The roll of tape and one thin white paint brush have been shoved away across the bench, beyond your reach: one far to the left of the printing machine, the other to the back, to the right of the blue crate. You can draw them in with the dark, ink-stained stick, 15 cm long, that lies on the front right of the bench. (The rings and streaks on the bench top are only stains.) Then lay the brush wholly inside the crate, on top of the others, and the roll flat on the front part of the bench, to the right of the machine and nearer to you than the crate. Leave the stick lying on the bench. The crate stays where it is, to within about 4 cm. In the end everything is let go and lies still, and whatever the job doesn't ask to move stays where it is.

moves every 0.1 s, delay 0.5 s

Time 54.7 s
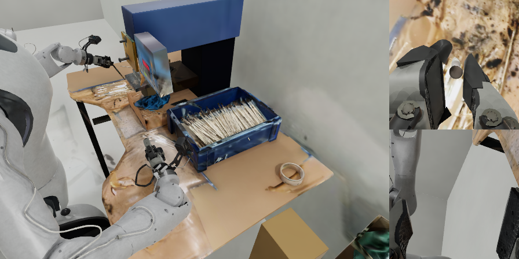C541 R455654404460494591526595518063e435628291 L387649556562548562576481438007e300632452

R500500500501502506500 L503498514502496501493
R500500500500502506500 L502499514502495501493
R500499500500501506500 L502499515502495501493
R501499500501501505500e494505502 L503498512502497501493
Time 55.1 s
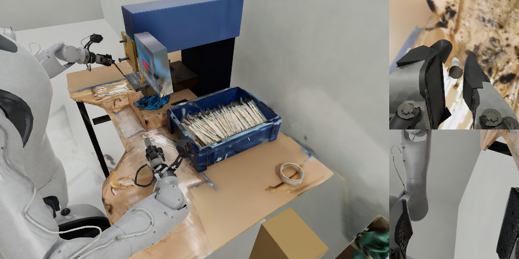C541 R456654404462490592519596518063e434629291 L387649562558547567580484442007e303633455

R501500500501501505500e494506502 L502498513502496501493
R500499501501502506500 L501498514502495501493
R500499500501502506500 L502498515502495501493
R500499500501501505500 L502498515503496502493
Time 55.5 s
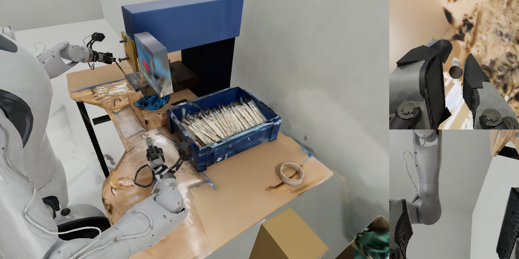C541 R456653404465487593512598518063e433630291 L387649568551547572584487448007e305633459

R501499500501501505500 L503498514503496502493
R501499500501501505500 L502499513502496501493
R500500500500501505500 L502499512501496501493
R500500501500501503500 L502499508
